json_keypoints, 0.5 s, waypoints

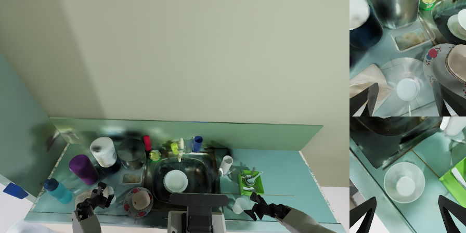R 326 -392 153, 42 48 -77, 76 -66 0, 88. L 360 487 188, 67 -23 -70, -34 -94 -1, 79. Camera -46 69 1305, 70 1 -71, 2 -100 1
{"right": {"points": [275.4, -450.2, 245.2, 284.7, -357.0, 152.6, 366.5, -428.0, 152.7]}, "left": {"points": [279.9, 515.6, 272.9, 343.5, 441.0, 187.9, 377.2, 533.8, 189.1]}}

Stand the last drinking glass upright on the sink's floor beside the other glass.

{"right": {"points": [291.7, -423.7, 209.1, 299.3, -329.9, 116.6, 382.3, -401.7, 115.7]}, "left": {"points": [311.7, 453.4, 309.2, 376.1, 391.1, 224.4, 401.3, 442.6, 225.0]}}
